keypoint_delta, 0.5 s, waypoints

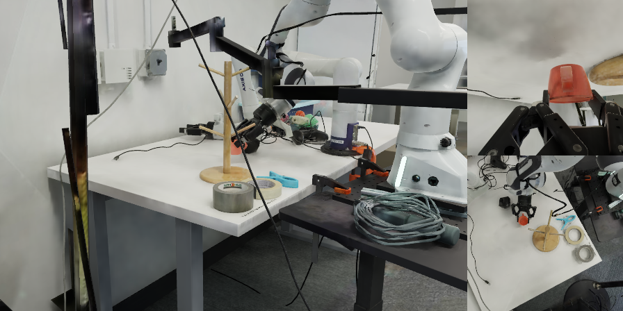R 6 318 1433, -74 62 -26, 32 0 -95, 57. Camera 391, 0 25 97, 100 -1 0

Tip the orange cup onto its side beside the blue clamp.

R499503502512498460486499536
